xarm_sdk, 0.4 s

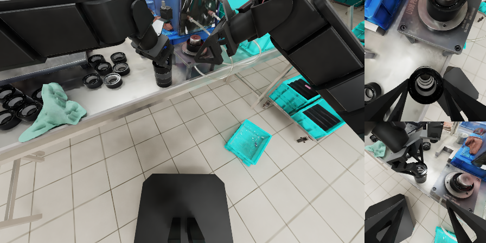R 567 -37 151, 32 67 -67, 91 -42 0, 85. L 601 96 92, 35 -25 -90, -59 -81 0, 66. Base. Camera 219 27 343, 49 -1 -87, 1 -100 2
right.set_servo_cartesian([567.0, -37.5, 151.1, 179.9, -47.9, 65.0])
right.set_gripper_position(722)
left.set_servo_cartesian([601.0, 96.4, 91.7, 180.0, -25.4, -36.3])
left.set_gripper_position(564)
base.move(0.0, 0.0, 0.0)

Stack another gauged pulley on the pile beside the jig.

right.set_servo_cartesian([567.2, -37.8, 150.9, 180.0, -47.8, 64.8])
right.set_gripper_position(728)
left.set_servo_cartesian([601.0, 96.3, 90.6, 180.0, -25.5, -36.4])
left.set_gripper_position(824)
